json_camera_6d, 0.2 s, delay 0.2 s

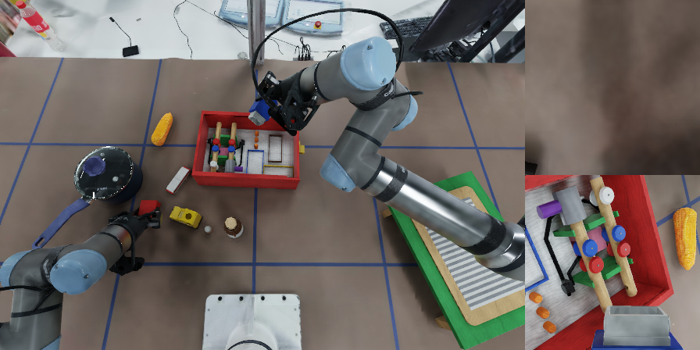R 11 -184 643, -52 -4 85, -71 -53 -46, 50. L -351 111 761, 0 -25 97, -100 -2 -1, 50. Camera 788, 1 -36 -93
{"right": {"position": [0.011, -0.184, 0.643], "rotation": [-0.470, 0.846, -0.252, -0.711, -0.532, -0.459], "gripper": 0.050}, "left": {"position": [-0.351, 0.111, 0.761], "rotation": [-0.019, 0.969, 0.245, -1.000, -0.018, -0.007], "gripper": 0.050}}

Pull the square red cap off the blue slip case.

{"right": {"position": [0.011, -0.184, 0.643], "rotation": [-0.470, 0.846, -0.251, -0.711, -0.532, -0.459], "gripper": 0.010}, "left": {"position": [-0.350, 0.114, 0.766], "rotation": [-0.016, 0.970, 0.245, -1.000, -0.016, -0.004], "gripper": 0.010}}
